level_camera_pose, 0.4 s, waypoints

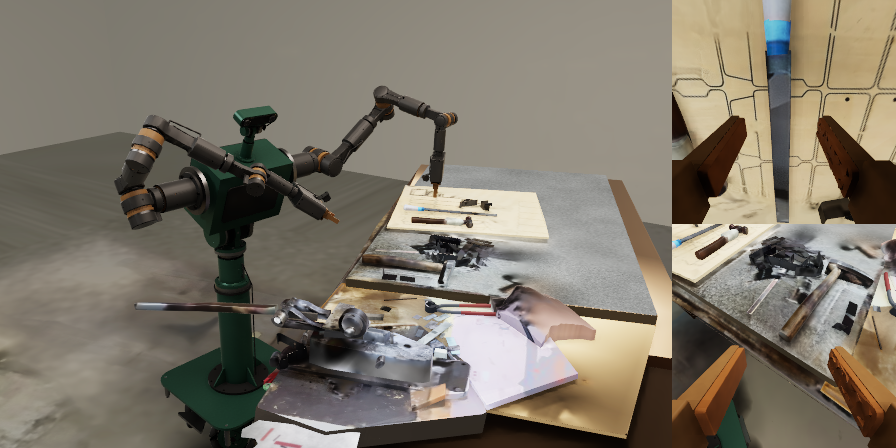R -10 608 1725, 78 59 22, 27 1 -96, 45. L 388 675 2206, -2 100 0, 22 1 97, 40. Base. Camera 774, 0 34 94, 100 0 0
R497652681578559522527501404045 L597669802498600500522501597040 B500500500

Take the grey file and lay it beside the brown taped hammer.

R497652681578559522527501404046 L597661802499600499522501598041
